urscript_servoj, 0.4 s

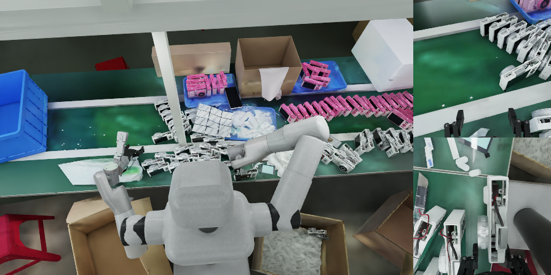R joints 113 31 -137 -119 -114 -50 -20, 291 -164 67, 0 -7 -100, -100 -10 0, 37. L joints 4 15 -25 -116 15 55 -52, 463 346 119, 79 -18 -59, -23 -97 -2, 70. Camera -134 3 1216, 49 -3 -87, -9 -100 -2
servoj([1.9676, 0.5325, -2.3897, -2.0818, -1.9954, -0.8737, -0.3447]) # right
rq_move(119) # right
servoj([0.0749, 0.2575, -0.4391, -2.0213, 0.2679, 0.9557, -0.9074]) # left
rq_move(0) # left

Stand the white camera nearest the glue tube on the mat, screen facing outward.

servoj([1.9144, 0.5555, -2.3552, -2.0737, -2.0411, -0.9038, -0.3555]) # right
rq_move(255) # right
